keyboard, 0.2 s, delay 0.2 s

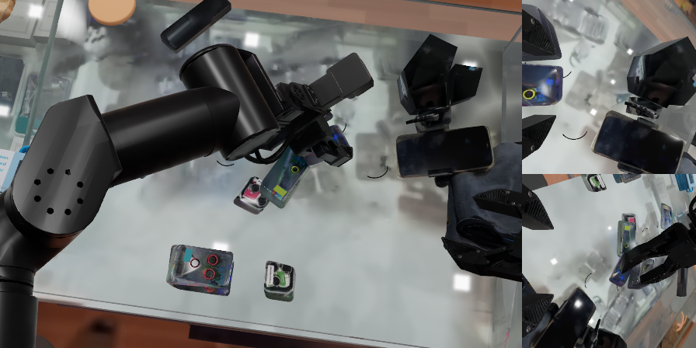R 285 906 232, -52 75 42, 64 1 77, 74. L 120 999 407, 44 87 24, 44 3 -90, 69. Camera 1061, 0 95 32, 100 0 0

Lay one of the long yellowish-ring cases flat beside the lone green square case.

L> f11 s2
